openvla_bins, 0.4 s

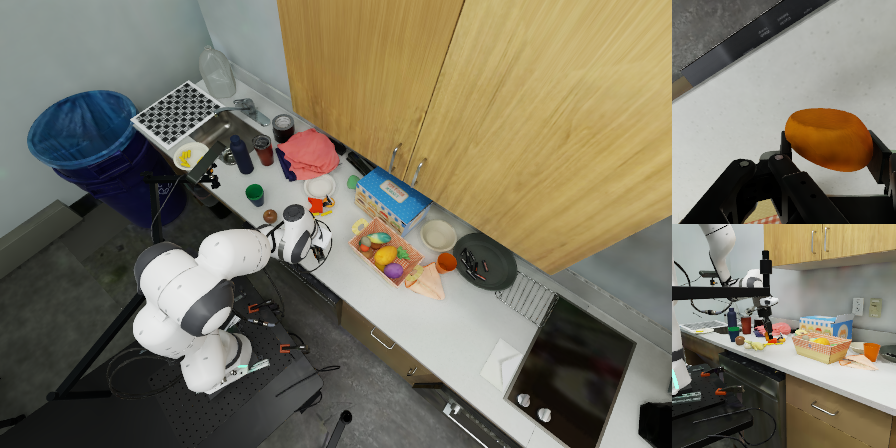R -66 109 1261, 17 42 89, -34 -82 46, 55. Camera 1277, 1 -46 -89

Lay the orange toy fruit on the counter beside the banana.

127 140 151 127 133 137 44
